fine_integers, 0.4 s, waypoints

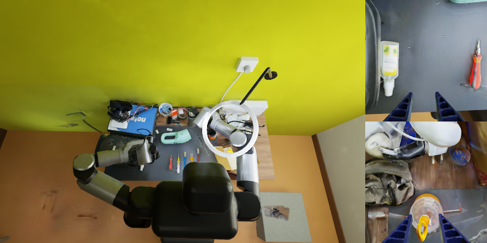R 450 -182 114, 1 -47 -88, -100 0 -1, 33. L 260 246 151, 14 0 -99, 0 -100 0, 29. Camera 61 57 1308, 36 -1 -93, 2 -100 1
44961,-18217,11397,19524,-19516,4905,3252,25970,24601,15125,-31329,76,-2194,2893

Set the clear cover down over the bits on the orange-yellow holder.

44966,-18249,10590,19518,-19500,4904,0,25971,24616,15112,-31329,55,-2175,2938
